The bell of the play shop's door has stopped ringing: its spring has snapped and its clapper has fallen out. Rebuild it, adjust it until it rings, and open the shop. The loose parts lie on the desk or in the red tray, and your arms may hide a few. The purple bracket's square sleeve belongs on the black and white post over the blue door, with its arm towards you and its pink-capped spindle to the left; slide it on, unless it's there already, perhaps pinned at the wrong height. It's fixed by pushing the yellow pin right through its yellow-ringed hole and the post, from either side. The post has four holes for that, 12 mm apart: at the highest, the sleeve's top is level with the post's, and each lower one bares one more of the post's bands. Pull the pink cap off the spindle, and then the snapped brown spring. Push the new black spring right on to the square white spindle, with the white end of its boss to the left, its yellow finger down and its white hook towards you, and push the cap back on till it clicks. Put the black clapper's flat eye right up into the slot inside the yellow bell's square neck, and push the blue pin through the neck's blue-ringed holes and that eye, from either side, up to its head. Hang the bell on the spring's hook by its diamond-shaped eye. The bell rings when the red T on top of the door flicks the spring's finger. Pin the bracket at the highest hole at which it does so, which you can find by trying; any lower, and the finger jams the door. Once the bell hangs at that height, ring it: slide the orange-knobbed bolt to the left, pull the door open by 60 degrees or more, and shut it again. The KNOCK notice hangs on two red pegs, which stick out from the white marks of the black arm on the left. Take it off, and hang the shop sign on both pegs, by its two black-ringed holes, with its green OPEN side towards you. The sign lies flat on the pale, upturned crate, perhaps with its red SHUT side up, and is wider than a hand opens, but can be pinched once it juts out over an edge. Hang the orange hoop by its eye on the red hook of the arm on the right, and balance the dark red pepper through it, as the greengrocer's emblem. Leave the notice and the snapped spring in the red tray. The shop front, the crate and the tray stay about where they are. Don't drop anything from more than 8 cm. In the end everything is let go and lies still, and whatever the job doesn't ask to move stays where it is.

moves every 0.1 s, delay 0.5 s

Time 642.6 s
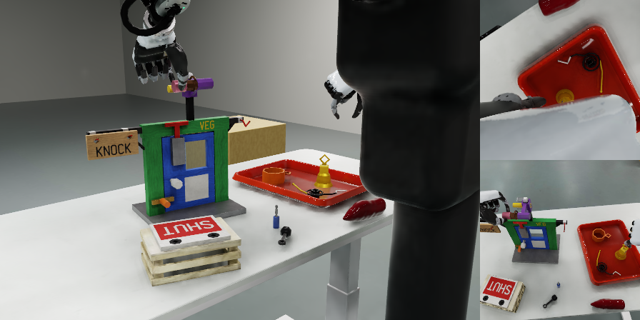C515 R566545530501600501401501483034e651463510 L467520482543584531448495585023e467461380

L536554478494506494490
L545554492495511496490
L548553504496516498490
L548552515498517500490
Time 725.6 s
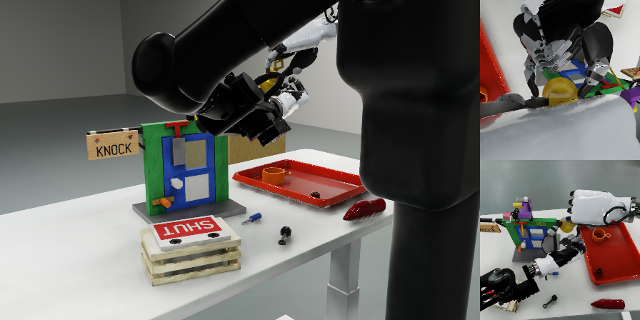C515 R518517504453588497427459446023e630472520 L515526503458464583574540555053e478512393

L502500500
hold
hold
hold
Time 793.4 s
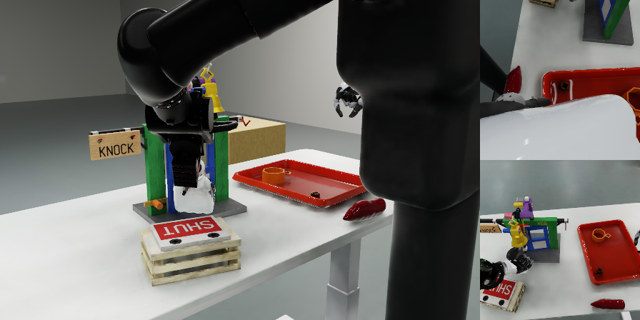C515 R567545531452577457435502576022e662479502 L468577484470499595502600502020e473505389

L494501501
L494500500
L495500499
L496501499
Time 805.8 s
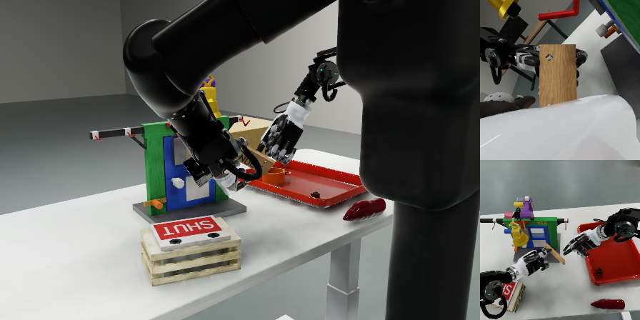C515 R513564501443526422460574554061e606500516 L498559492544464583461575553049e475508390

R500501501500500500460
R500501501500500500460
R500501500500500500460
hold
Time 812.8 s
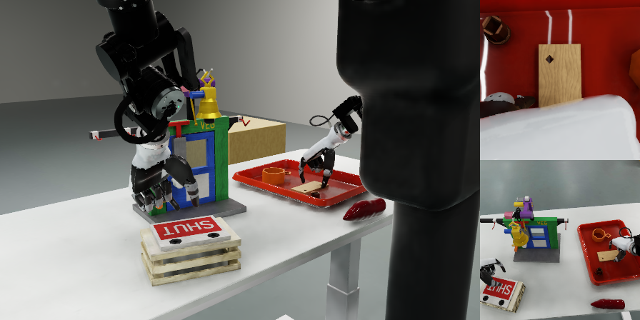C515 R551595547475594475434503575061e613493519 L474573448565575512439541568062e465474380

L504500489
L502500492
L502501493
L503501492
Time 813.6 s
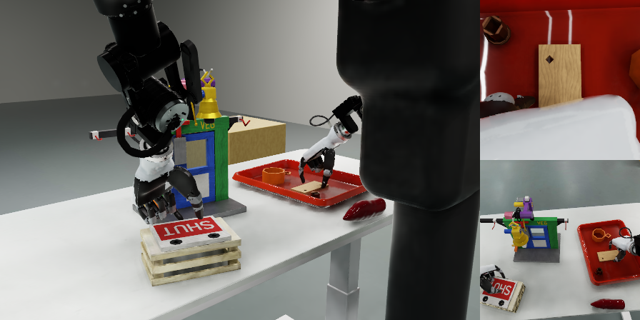C515 R551595547475594475434503575061e613493519 L476576443565575512440541568062e465475379

L502501494
L501501496
L501499495
L502497493
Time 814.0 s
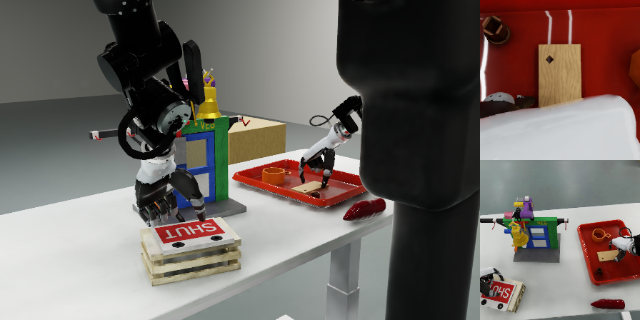C515 R551595547475594475434503575061e613493519 L477576440565575512440542568062e466475377

L501492497
L498488502
L498491503
L498496502
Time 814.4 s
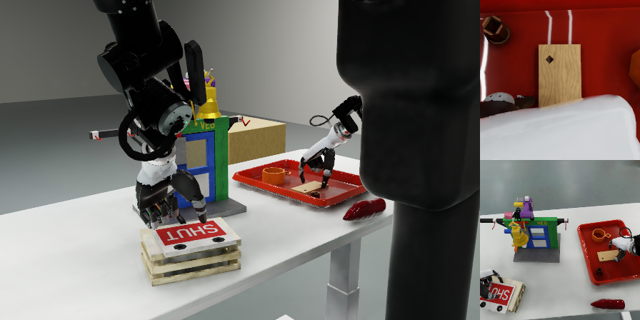C515 R551595547475594475434503575061e613493519 L478577438565575512440542568062e466474376

hold
hold
L500490500500498499500
L501481498501497497500
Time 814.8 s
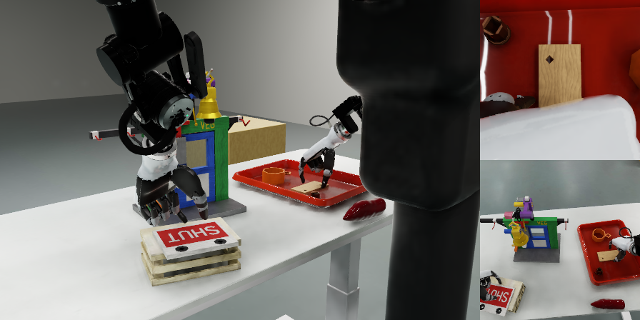C515 R551595547475594475434503575061e613493519 L478574437565575511440542568062e466473374

L504479492501490491500
L507481485501484485500
L509485478500479480495
L510488473499476477495
L511492470498476477494
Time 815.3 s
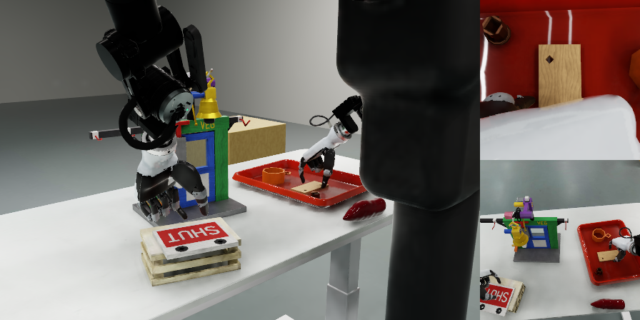C515 R551595547475594475434503575061e613493519 L479571437566574512439543567062e467471372

L511494469498477477500
L510497469497477476495
L507499469496476476500
L505504471496475477494
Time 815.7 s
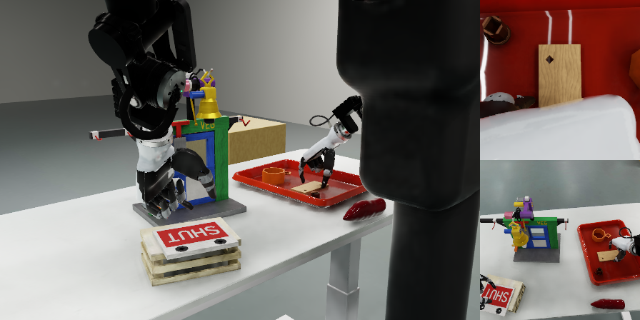C515 R551595547475594475434503575061e613493519 L482564430577556530437558552059e470467362

L503507472496474478500
L499512474496473482494
L496516477495471485500
L493520482495470486495
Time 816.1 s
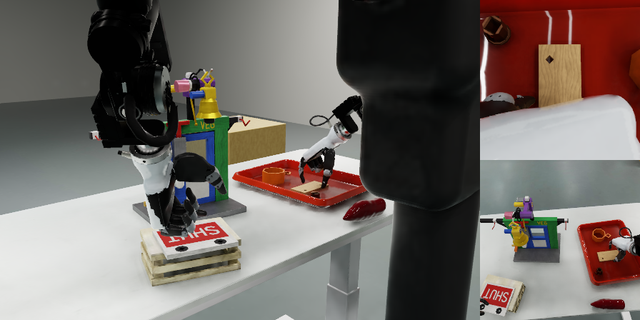C515 R551595547475594475434503575061e613493519 L487562419578529556448580530052e474465354

L492522486496469487500
L490524490498469488494
L489525493500470488500
L488525497502470489495e499531503
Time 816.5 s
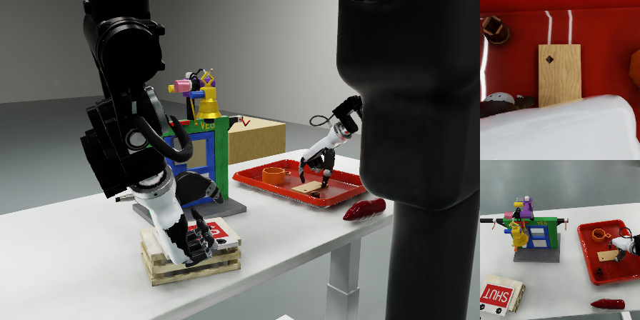C515 R551595547475594475434503575061e613493519 L486566407551511585468595507043e474467352

L488524500504470489500e501533501
L493522495503473490500
L494518500504477492500
L495512503503484494500
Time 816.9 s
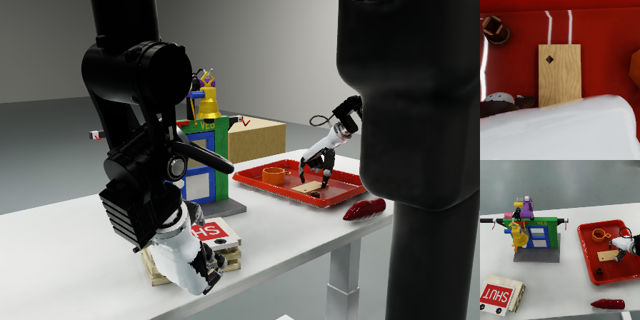C515 R551595547475594475434503575061e613493519 L481573404514507599483598495036e473473353

L498510501502490496500
L499505501501495498500
L501503500
hold
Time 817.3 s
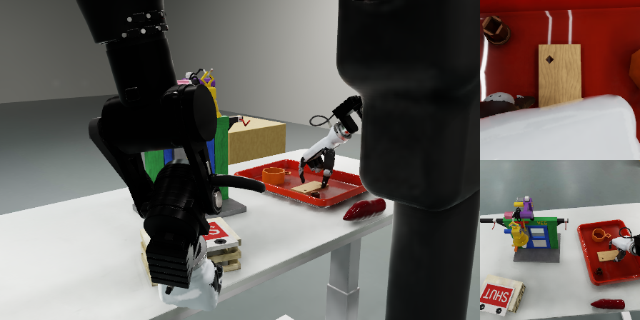C515 R551595547475594475434503575061e613493519 L475581404473502596498600498033e473483355

hold
L499501503
L498501506
L497500508
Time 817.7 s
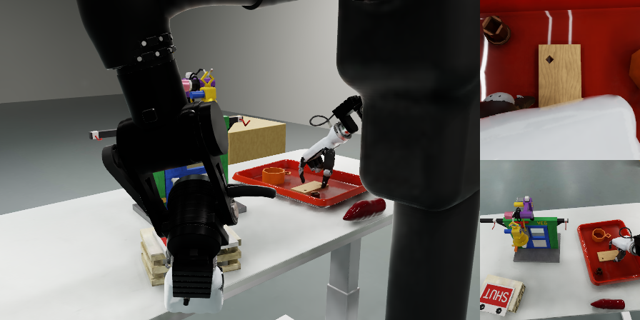C515 R551595547475594475434503575061e613493519 L474584404460500592502600501032e473488356

L497500508
L498500507
L498500507
L498500506
L498499506
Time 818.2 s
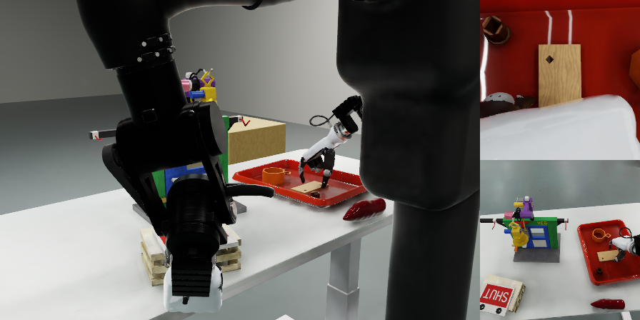C515 R551595547475594475434503575061e613493519 L474584405460501592503600500032e473488356

L498500505
L499500505
L499500505
L499500503
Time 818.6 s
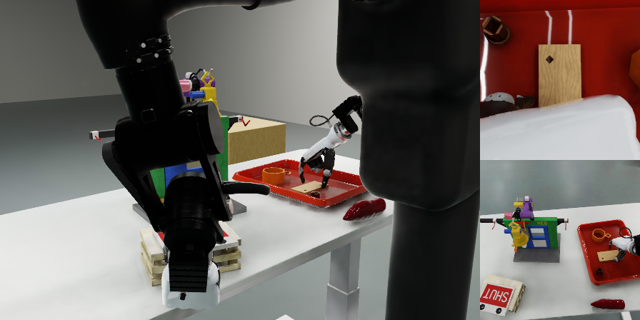C515 R551595547475594475434503575061e613493519 L473584407460501592503600500032e473488357

L499500504
L499500504
L498500505
L498500504
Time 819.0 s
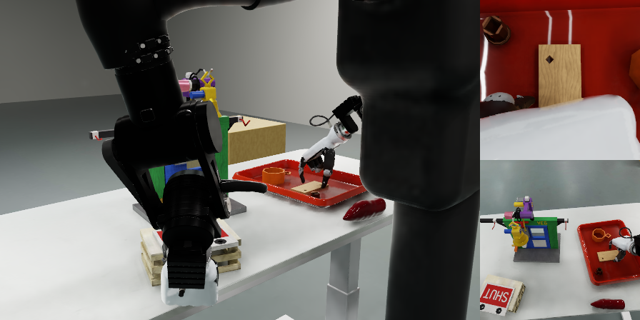C515 R551595547475594475434503575062e613493519 L472584409460501592503600500032e472488357

L498500504
L498500504
L498500505
L499500503
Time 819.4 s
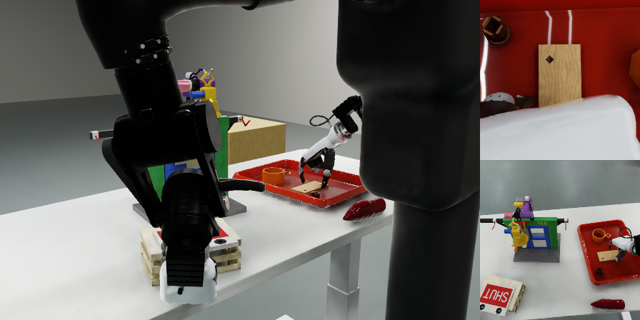C515 R551595547475594475434503575062e613493519 L471584410460501592503600500032e472488358

L500500502500500501469
L500500501500500501469
hold
hold
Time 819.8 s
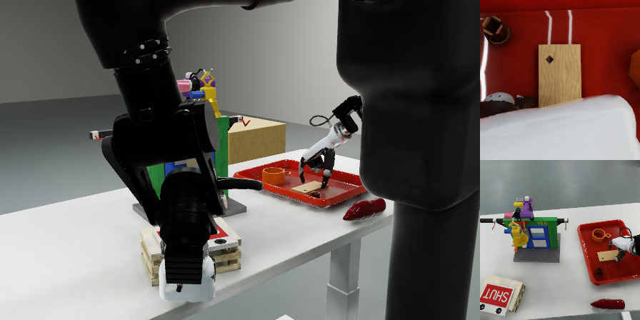C515 R551595547475594475434503575062e613493519 L471584412460501592503600500032e472488358

hold
hold
hold
hold
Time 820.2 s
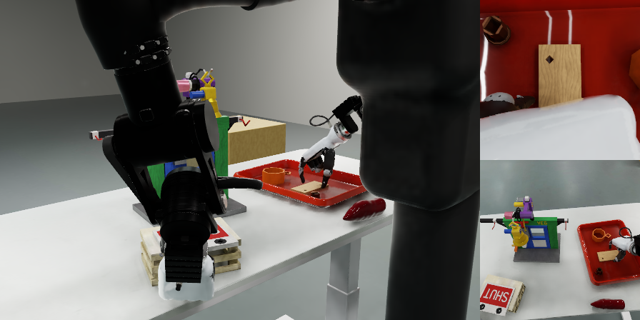C515 R551595547475594475434503575062e613493519 L470584412460500592502600500008e472488358

hold
R503491502 L500492500
R505482504 L500483500
R500476501495505504500 L499473501502501499496
R494475493489509508500 L501467503503502499496
R486478481482512512500 L503460517505505499496
R481481475478515515500 L505457530508509499496
R480484470476516515495 L502466548509512501496
R481485468475516514495 L502479558508513502496
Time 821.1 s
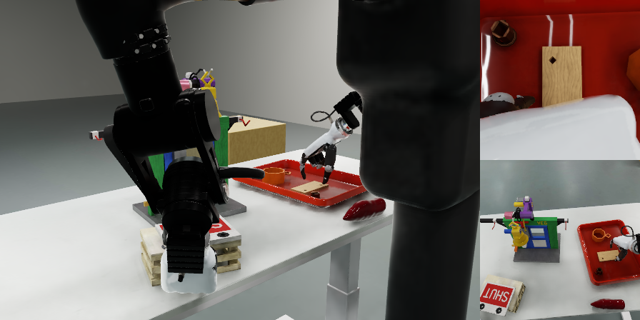C515 R552591546474593473435504576062e616490520 L472580413461501592503600501008e472484357

R481485467475516514493 L505488565505514502496
R482485467474516513494 L507495566502514503496
R483484466474516512492 L507496568501514505496
R482484466474516512495 L508496568500515506496e492517536
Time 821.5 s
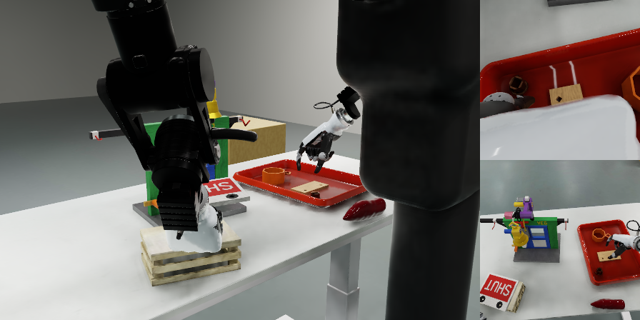C515 R545582538452576457449515585062e621488520 L474566422471494595506600508008e472476355

R483485465473516510492 L507498559499513507496e494515534
R483487464472517509494 L506504546497510508496
R481488462472517507492 L504503534498507506496
R482490461472516506495 L502500527500504505496
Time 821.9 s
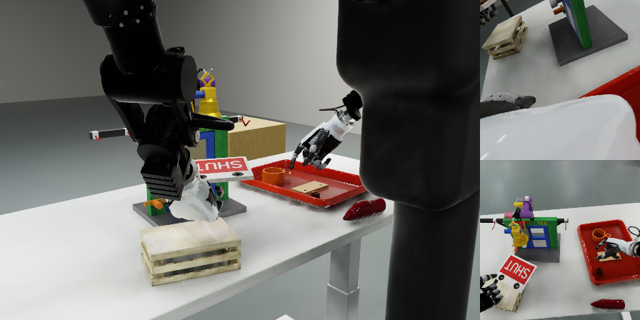C515 R537576524427546448464539585055e626492519 L476562446490490599504599511008e469479364

R482492461472516506492 L501501513500502503496
R482495462471517505495 L501499506
R482497462471517504495 L499499501
R482498463472517504500
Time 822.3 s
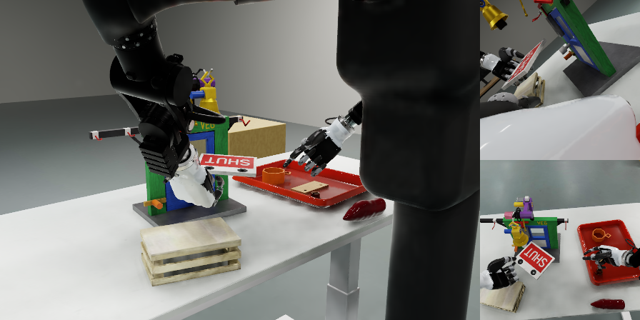C515 R530570510411514458477567571043e629499516 L477563467506493600495600507008e466484377

R484499468475515502500
R485499472478512501500
R488498481484508500500
R491499486489506500500
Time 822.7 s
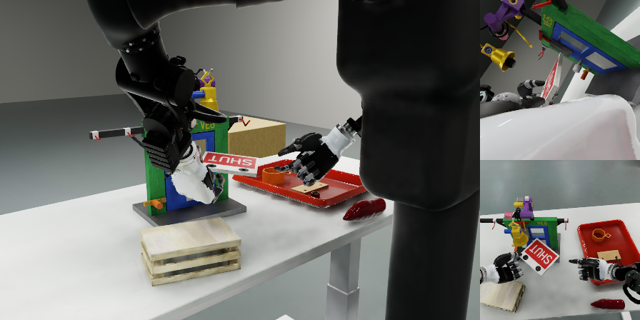C515 R522567495402494481486589543033e629510511 L478563472509494599492599507008e466485381

R495499494495503500500
R499500496
hold
hold
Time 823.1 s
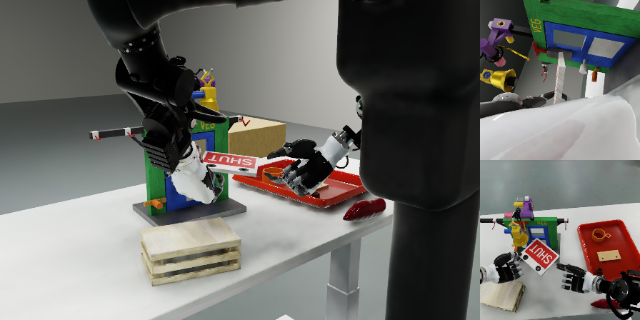C515 R516567484401489504490599514031e626521503 L477563472510493599492599507008e466485382

R495501501500500501500
R489502502500500502500
R485500502
R484498501
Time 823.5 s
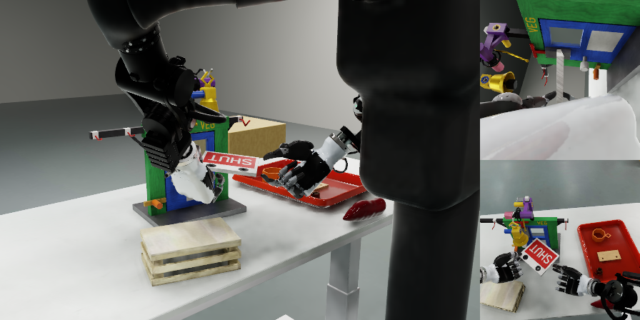C515 R514567481401490509490599507031e625524500 L477563472509493599492599508008e466485381

R484497501
R486498501e484496505
R492498500500500501471e490495506
R496498501501500501471
hold
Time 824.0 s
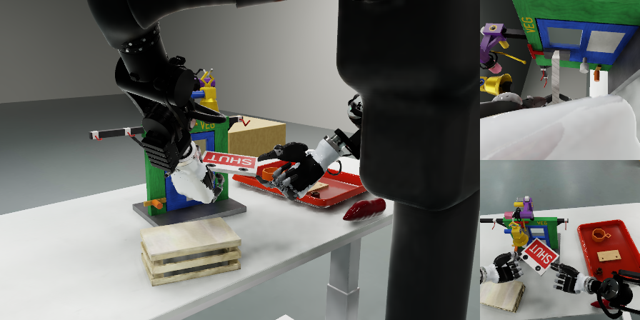C515 R510567482401488509489599507031e622525499 L477563472509493599492599508008e466485381

hold
hold
hold
hold
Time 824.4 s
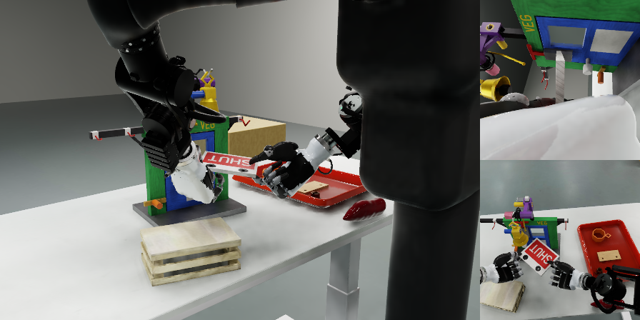C515 R506566482401487509488599507007e617524501 L477563472509493599492599508008e466485381

hold
hold
L501500500500500500523
L501500500500500500523
L501500500500500500514
R500498499
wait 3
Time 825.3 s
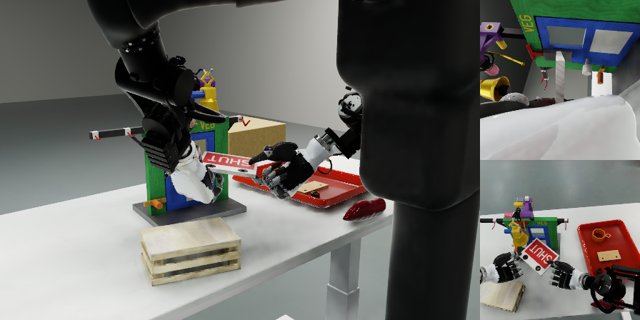C515 R506567482401488509488599507007e617524501 L477563472509493599492599508015e466485381

hold
hold
hold
hold
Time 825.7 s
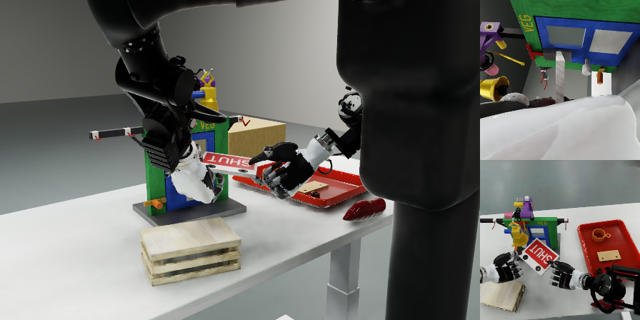C515 R506567482401487509488599507007e618523501 L477563472509493599492599508021e466485381

R508500503495498498497
R516499506491496496497
R530487509486494495497
R541476508481492494497
R541459506479494497497
R535446502478496499497
R524438498478498503497e528465511 L499500491
R515437500480501506497e523470507 L498501482
R506443502484502507497 L494499474501501503500
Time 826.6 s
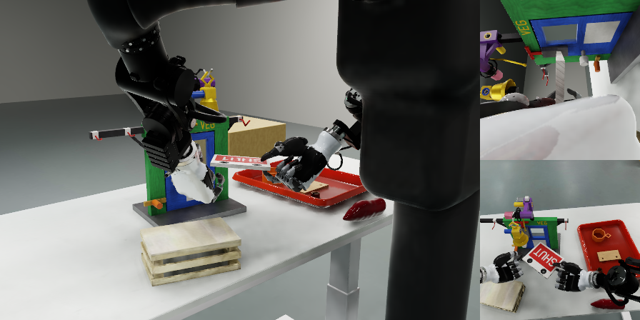C515 R515563482400495503494599487007e625517506 L477563472509493599492599508021e466485381

R501451502487503506497 L492495472502503507500
R499465501491502505497 L489485481505507516500
R500477500494501504497 L486476491507510523500
R501489499497501502497 L485469497509512527500
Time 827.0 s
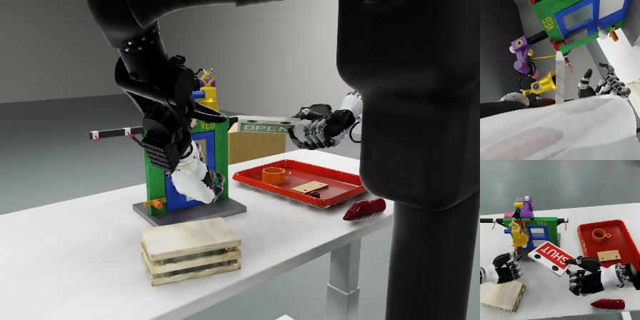C515 R527541481400494500495589455007e638505511 L478563470510493599492599508021e466485380

R501497499e500491504 L485469497509512529500
Re498491504 L486469497508511530500
L488469497508511530500
L489468497508511530500
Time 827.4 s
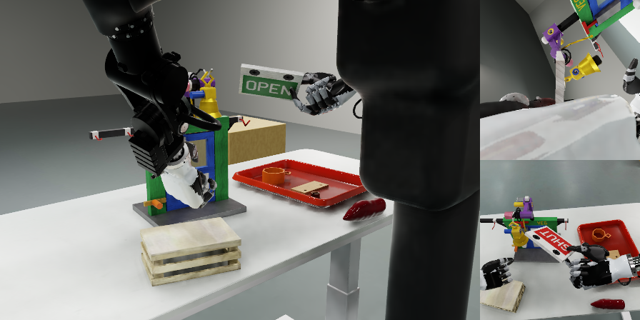C515 R527522481401486505486579440007e642500512 L475559462520490597476596515021e466480373

L490468496508511530500
L492468497508511530500
L493468497508510530500
L496468498508510530505
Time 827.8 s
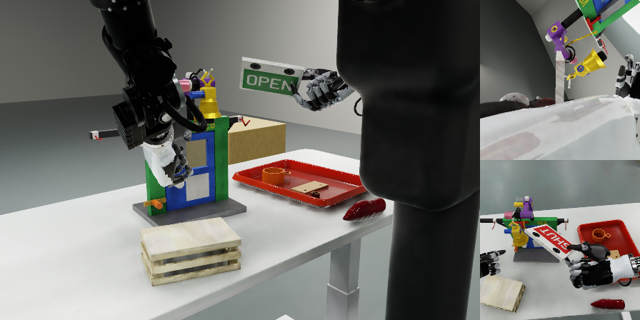C515 R527521481401485506485578439007e642498512 L470546461542492590443575533021e467474368

Re498494503 L498468498508510530505
Re498494503 L501468500509510530500
L503468501510510530500
L507470502510510529500e505498489
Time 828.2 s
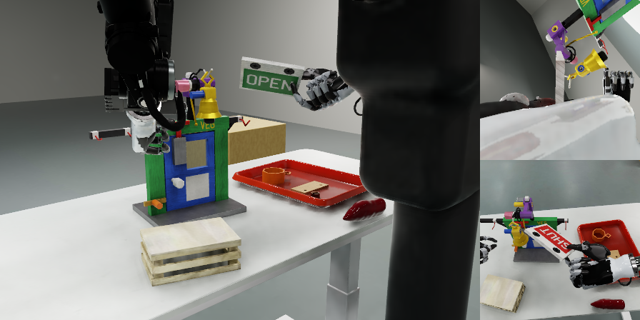C515 R527521481401485506485578439007e642497512 L468533461558505581425540552021e469468363

L509471502510509529500e505499490
L512480499509508528500
L515478502510509528500
L521479504512510528500
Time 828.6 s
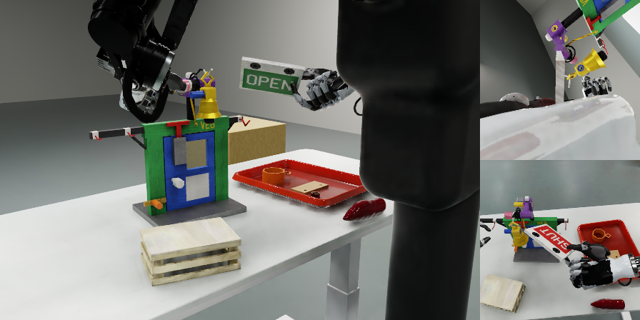C515 R527520481401485506485578439007e642496513 L469519461565523573426498567023e471464359

L523481505513511528500
L531488507511512528500
L535496508509511528500
L534516503504508521500
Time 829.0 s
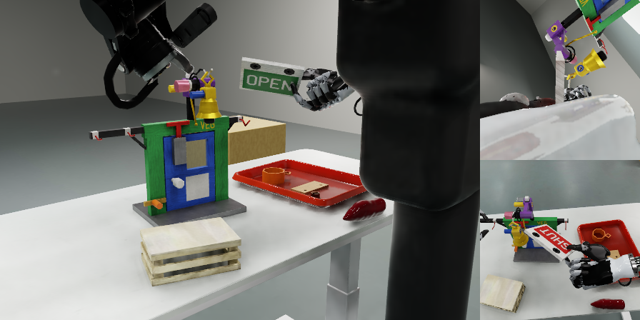C515 R527521481401485506485578439007e642496513 L474508462561540568446458573024e473464356

L532519504503507517500
L525510505504506512500
Re498495502 L517506505503504507500
Re498495502 L508503503501502504500
